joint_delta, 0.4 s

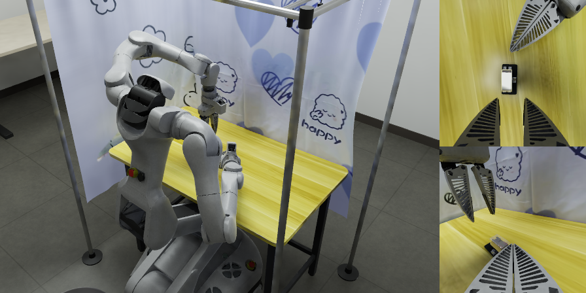R joints -96 -29 -18 -133 19 -29 10, 441 36 71, 68 65 -35, 66 -75 -10, 0. L joints -39 45 116 -116 -35 57 -58, 459 157 123, 0 0 -100, -100 9 0, 50. Camera -849 -995 1239, 63 53 -56, 64 -77 0

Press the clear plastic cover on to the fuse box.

done
